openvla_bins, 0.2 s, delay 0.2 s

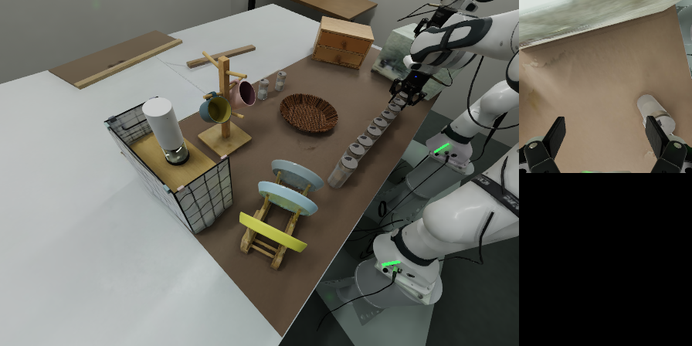R 773 -595 992, -11 58 81, 42 76 -49, 87. L 626 -311 942, -12 57 81, -61 -69 40, 58. Camera 619, 11 -58 -81

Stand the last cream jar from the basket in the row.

128 128 128 128 128 128 254 128 128 128 128 128 128 52
